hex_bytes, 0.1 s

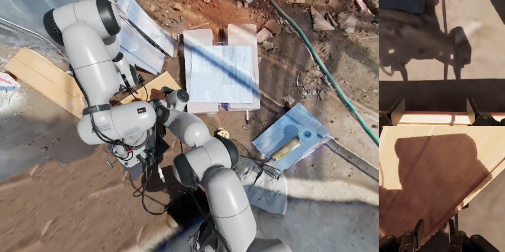R -189 1129 388, -45 88 11, 86 47 -19, 41. L -357 1157 541, 1 100 -3, 80 1 60, 90. Camera 1199, 0 97 24, 100 0 0

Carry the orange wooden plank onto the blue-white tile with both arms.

8077CB7B58098037FA8E07FB7FF7A880080080000D
